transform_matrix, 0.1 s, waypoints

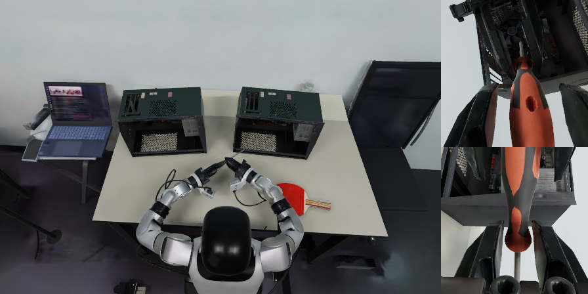R 378 8 167, 60 80 -2, 2 1 100, 20. L 348 42 164, 64 -77 -1, 24 21 -95, 44. Camera -165 13 1047, 57 2 -82, 6 -100 1
right matrix: -0.799 0.021 0.601 0.378 0.601 0.014 0.799 0.008 0.008 1.000 -0.023 0.167; gripper: 0.020
left matrix: -0.735 0.236 0.636 0.348 -0.600 0.211 -0.772 0.042 -0.317 -0.948 -0.013 0.164; gripper: 0.044

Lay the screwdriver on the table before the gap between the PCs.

right matrix: -0.797 0.024 0.604 0.378 0.604 0.012 0.797 0.008 0.012 1.000 -0.024 0.167; gripper: 0.000
left matrix: -0.737 0.242 0.631 0.348 -0.595 0.209 -0.776 0.038 -0.320 -0.947 -0.010 0.166; gripper: 0.045
